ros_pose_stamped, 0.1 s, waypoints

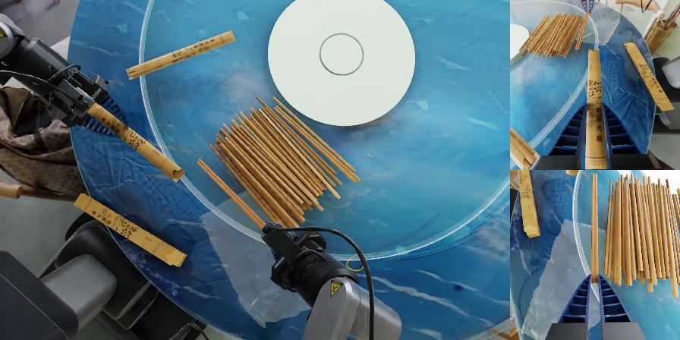R 339 -297 76, 4 50 -87, 99 -10 -1, 13. L 315 134 79, 1 -76 -65, -100 -1 0, 28. Camera 337 -236 914, 11 9 -99, 62 -79 0
right_pose: {position: {x: 0.3390, y: -0.2973, z: 0.0762}, orientation: {x: -0.718, y: -0.646, z: -0.189, w: 0.177}}
right_gripper: {position: 0.0127}
left_pose: {position: {x: 0.3153, y: 0.1335, z: 0.0788}, orientation: {x: 0.645, y: -0.638, z: 0.298, w: 0.297}}
left_gripper: {position: 0.0281}

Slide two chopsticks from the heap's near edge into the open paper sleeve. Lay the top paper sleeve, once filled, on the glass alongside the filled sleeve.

right_pose: {position: {x: 0.3417, y: -0.2907, z: 0.0902}, orientation: {x: -0.687, y: -0.678, z: -0.186, w: 0.184}}
right_gripper: {position: 0.0000}
left_pose: {position: {x: 0.3476, y: 0.1502, z: 0.0829}, orientation: {x: 0.639, y: -0.643, z: 0.298, w: 0.299}}
left_gripper: {position: 0.0207}
